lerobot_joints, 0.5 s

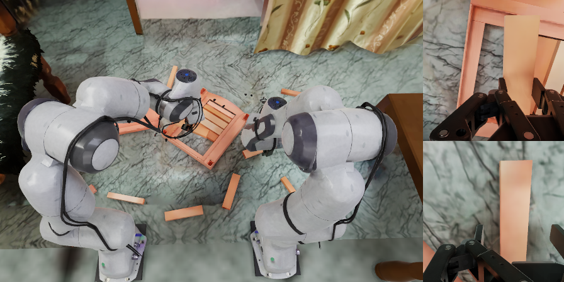R joints -1 6 3 -158 -2 163 -106, 386 -287 37, 0 0 -100, -94 -33 0, 80. L joints -8 13 -24 -131 9 144 77, 456 22 115, 1 0 -100, 89 -45 1, 35. Camera -129 -30 1114, 46 -3 -89, -3 -100 2
{"right_j1.pos": -1.2, "right_j2.pos": 5.6, "right_j3.pos": 2.9, "right_j4.pos": -157.7, "right_j5.pos": -2.4, "right_j6.pos": 162.8, "right_j7.pos": -106.2, "right_grip.pos": 91, "left_j1.pos": -7.6, "left_j2.pos": 12.6, "left_j3.pos": -23.9, "left_j4.pos": -131.2, "left_j5.pos": 9.0, "left_j6.pos": 143.5, "left_j7.pos": 77.5, "left_grip.pos": 40}

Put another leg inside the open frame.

{"right_j1.pos": -1.6, "right_j2.pos": 8.1, "right_j3.pos": 2.9, "right_j4.pos": -157.3, "right_j5.pos": -2.4, "right_j6.pos": 164.8, "right_j7.pos": -107.6, "right_grip.pos": 91, "left_j1.pos": -8.5, "left_j2.pos": 19.7, "left_j3.pos": -24.4, "left_j4.pos": -128.9, "left_j5.pos": 13.7, "left_j6.pos": 146.7, "left_j7.pos": 83.1, "left_grip.pos": 0}
